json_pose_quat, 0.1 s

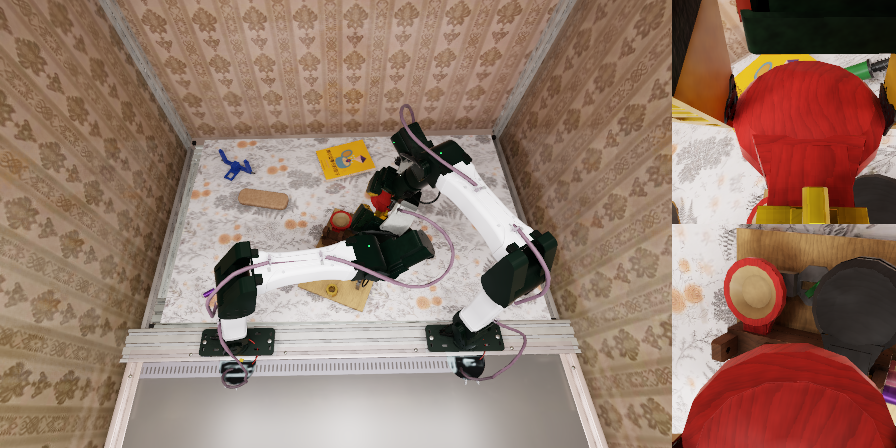R 307 -98 239, 21 38 -90, -26 -86 -43, 67. L 250 -82 248, 92 -5 -38, -23 -87 -44, 80. Camera -169 16 958, 49 2 -87, -1 -100 -3
{"right": {"position": [0.307, -0.098, 0.239], "rotation": [0.211, -0.962, 0.155, -0.077], "gripper": 0.067}, "left": {"position": [0.250, -0.082, 0.248], "rotation": [0.122, -0.800, 0.224, -0.543], "gripper": 0.080}}

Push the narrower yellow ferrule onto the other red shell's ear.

{"right": {"gripper": 0.027}, "left": {"position": [0.235, -0.076, 0.247], "rotation": [0.121, -0.802, 0.221, -0.542], "gripper": 0.081}}
